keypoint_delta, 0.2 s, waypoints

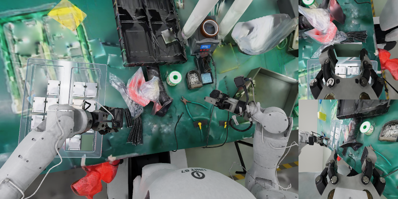R 364 729 77, -76 53 39, 64 71 29, 77. L -20 794 -21, 68 73 0, -1 1 -100, 72. Camera 970, 15 99 8, 99 -15 0

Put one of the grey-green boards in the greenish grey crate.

R498501496497488490479494483 L520491505516483513516482486
